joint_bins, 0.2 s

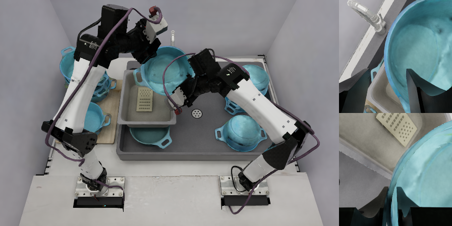R joints 40 90 97 -60 -21 -88, 290 -22 304, 18 64 -75, 58 54 60, 11. L joints -26 100 131 -60 20 36, 382 80 432, 59 -65 -48, -81 -50 -32, 46. Camera -190 30 975, 50 -2 -87, -1 -100 2

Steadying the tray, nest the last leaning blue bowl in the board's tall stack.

128 128 128 128 128 128 0 128 127 126 129 129 128 128
